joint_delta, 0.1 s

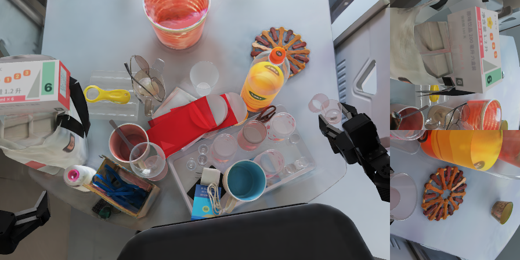R joints -60 -88 123 -124 -49 -7 -40, 329 -328 140, 81 11 -57, 35 -87 34, 42. L joints 61 13 43 -158 29 46 -24, 250 337 258, 77 -20 -60, -25 -97 0, 107. Camera 159 20 898, 23 -3 -97, -14 -99 0

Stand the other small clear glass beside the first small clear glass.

R526530517552480402486489
